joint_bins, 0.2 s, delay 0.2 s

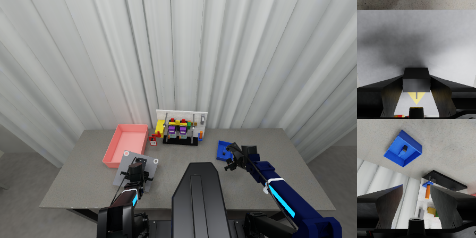R joints 4 64 40 -25 0 -22, 310 -223 243, 62 9 -78, -36 91 -19, 44. L joints 8 68 16 7 -10 26, 274 325 164, 64 29 -71, 6 91 42, 40. Camera -105 74 996, 70 1 -72, -1 -100 -1

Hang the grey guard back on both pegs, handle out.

128 128 128 128 128 128 138 107 138 123 157 117 115 0
